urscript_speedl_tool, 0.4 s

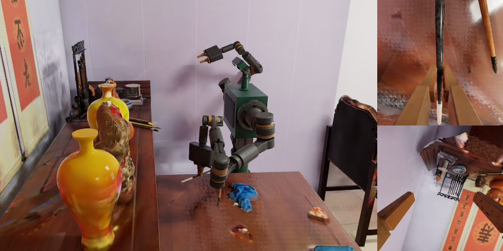R 82 362 2359, -93 35 -11, 23 30 -93, 72. L 58 804 1495, -7 99 -8, 73 0 -68, 6. Camera 893, 0 34 94, 100 0 0

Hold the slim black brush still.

speedl(in_tool([0.000, 0.000, 0.000, 0.00, 0.00, 0.00]), a=5) # right
rq_move(0) # right
speedl(in_tool([0.026, -0.059, -0.060, 0.10, -0.18, 0.68]), a=5) # left
rq_move(255) # left
